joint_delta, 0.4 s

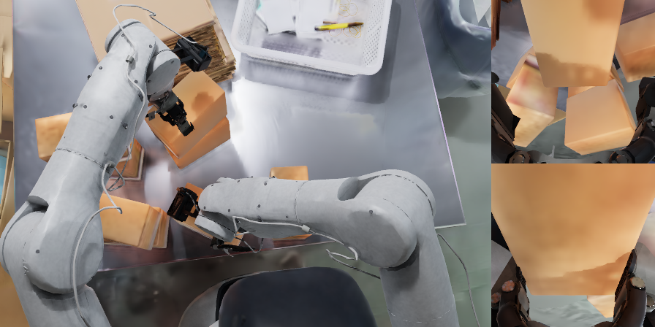R joints -138 103 135 -95 56 14 44, 308 53 157, 1 2 -100, 84 -54 -1, 89. L joints -39 -80 45 -54 -44 -26 -79, 534 147 334, 0 0 -100, -79 -61 0, 120. Camera 189 28 1261, 22 -3 -97, -13 -99 0

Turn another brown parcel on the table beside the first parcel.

R488467486474289330507477
